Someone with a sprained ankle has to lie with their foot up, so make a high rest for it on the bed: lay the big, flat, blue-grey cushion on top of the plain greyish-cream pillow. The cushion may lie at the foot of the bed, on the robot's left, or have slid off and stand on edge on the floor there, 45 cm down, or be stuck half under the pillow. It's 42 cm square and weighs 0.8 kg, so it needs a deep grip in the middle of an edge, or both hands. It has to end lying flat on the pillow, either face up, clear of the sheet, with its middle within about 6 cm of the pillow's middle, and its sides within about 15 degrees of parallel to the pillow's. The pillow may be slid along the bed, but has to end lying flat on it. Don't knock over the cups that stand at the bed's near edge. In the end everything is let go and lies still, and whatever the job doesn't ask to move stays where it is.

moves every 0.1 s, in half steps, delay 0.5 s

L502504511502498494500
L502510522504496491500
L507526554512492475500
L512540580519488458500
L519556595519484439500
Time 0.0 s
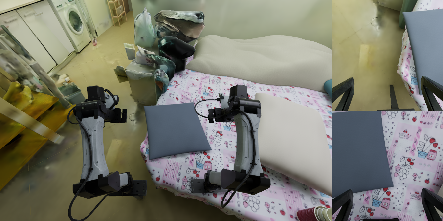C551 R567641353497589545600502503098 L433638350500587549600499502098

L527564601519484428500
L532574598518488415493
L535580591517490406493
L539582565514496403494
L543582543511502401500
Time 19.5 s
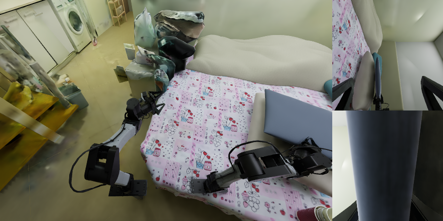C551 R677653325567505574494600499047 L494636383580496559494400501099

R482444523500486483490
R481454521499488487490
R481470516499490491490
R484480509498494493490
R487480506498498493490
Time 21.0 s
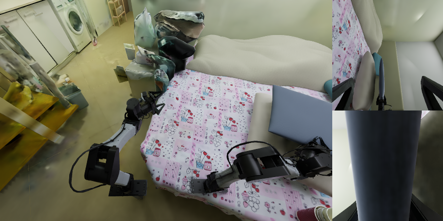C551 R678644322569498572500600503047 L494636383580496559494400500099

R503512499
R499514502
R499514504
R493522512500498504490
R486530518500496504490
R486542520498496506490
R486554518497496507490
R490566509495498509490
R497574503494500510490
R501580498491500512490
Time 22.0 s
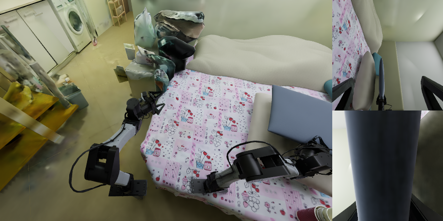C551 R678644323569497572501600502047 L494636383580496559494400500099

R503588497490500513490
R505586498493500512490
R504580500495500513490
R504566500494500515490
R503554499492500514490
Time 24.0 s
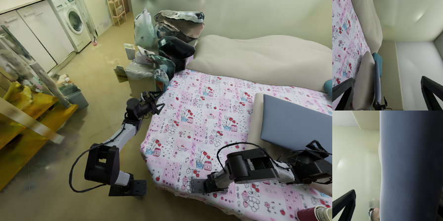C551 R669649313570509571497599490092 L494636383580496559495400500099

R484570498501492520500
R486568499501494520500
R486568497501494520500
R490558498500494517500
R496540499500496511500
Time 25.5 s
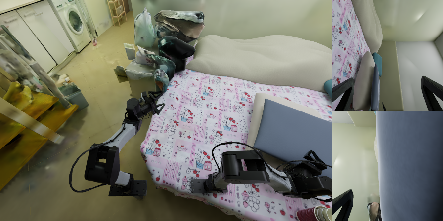C551 R661654304566514574492599488098 L494636383580496559495400500099

hold
hold
hold
R500504500
R501510498
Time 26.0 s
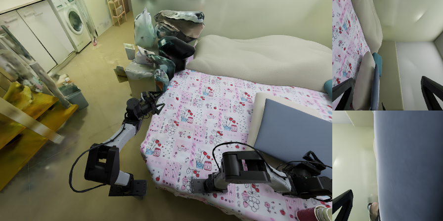C551 R661656304566515574491599488098 L494636383580496559495400500099

R499520497
R498526495503500499500
R494526489503500499495
R488524480506500502495
R483516476506500500491
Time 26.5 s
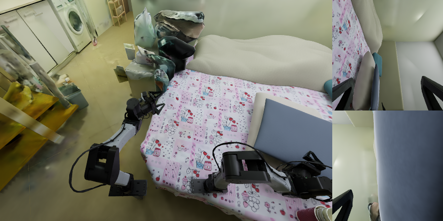C551 R661656304566514574491599489098 L494636383580496559495400500099

R479510477507496498493
R481508484506494500493
R481506488504494501500
R486502497504494501460
R489498500503494499460
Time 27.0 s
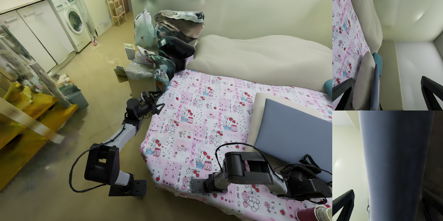C551 R661660301568512572493599490092 L494636383580496559495400500099

R492494503501494498460
R492500503502494501460
R492500503502494501460
R492500503502494501461
R496498509500494500461
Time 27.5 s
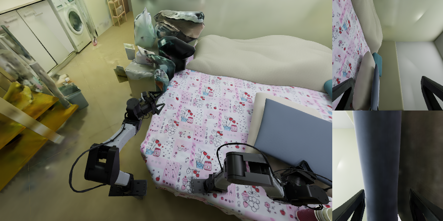C551 R659662298569510572493599493056 L494636383580496559495400500099

R499500513500494500490
R511498528502492501490
R522498543502490501490
R534496556503490499490
R543496572502490501490
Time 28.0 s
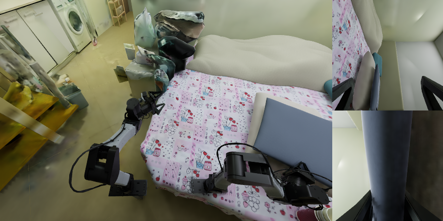C551 R658662298569510572494600493040 L494636383580496559495400500099

R548496576500490500490
R549498577500492500490
R547500572500492500490
R545500567
R537502555
R528502545501498503490
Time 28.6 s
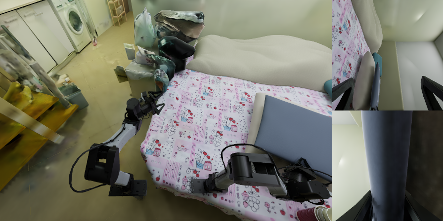C551 R663661304565508575495600494040 L494636383580496559495400500099

R520504531499500504535
R518504526498500506535
R515502523496500505528
R514498514494502504500
R506504500493502502500
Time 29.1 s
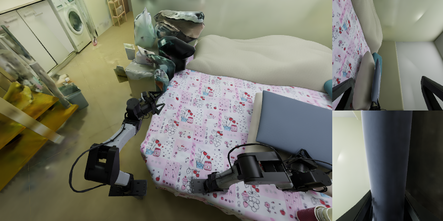C551 R669661314561507579496600493040 L494636383580496559495400500099

R498504489494502498500
R482504463494502498500
R469508443
R460494431494502500512
R459474435494500498512
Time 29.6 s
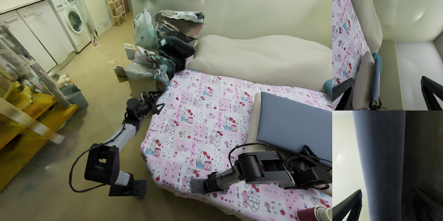C551 R670661316560510580493600493073 L494636383580496559494400500099

R465462452492498493512
R470454467492496486507
R482456486491496484500
R491460496494496483500
R497464501493498484500
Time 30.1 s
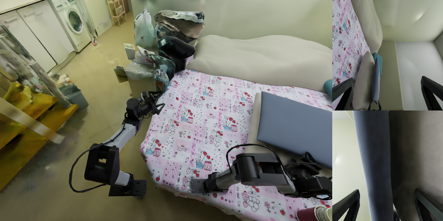C551 R666663306561513578488599493081 L494636383580496559494400500099

R500466500495500485500
R501466498495500485500
R501466498494500487500
R501470498494502487500
R503476499495502490500
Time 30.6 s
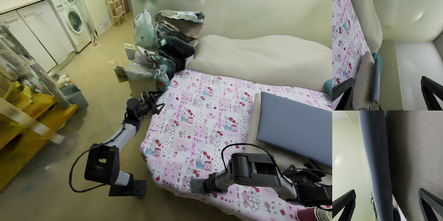C551 R662661300560515579486599492091 L494636383580496559494400500099

R505484498498502495500
R507490498
R505494498
R504500500
hold
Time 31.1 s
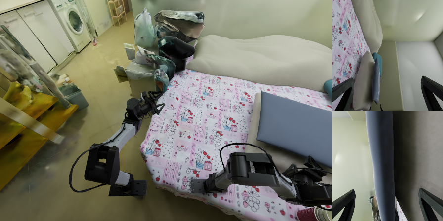C551 R661659300560513579490599491091 L494636383580496559494400500099

hold
hold
hold
hold
hold
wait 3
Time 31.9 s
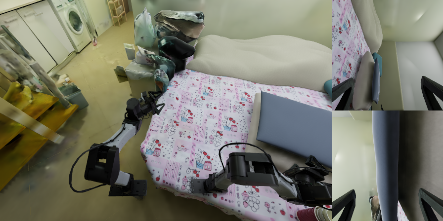C551 R662657300560513579492599490091 L494636383580496559494400500098

hold
hold
hold
hold
hold
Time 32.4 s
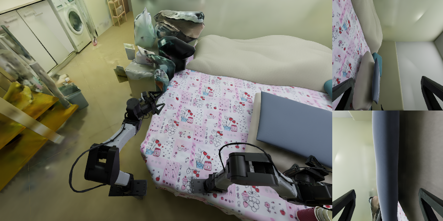C551 R662657300560513579492599490091 L494636383580496559494400500099

done
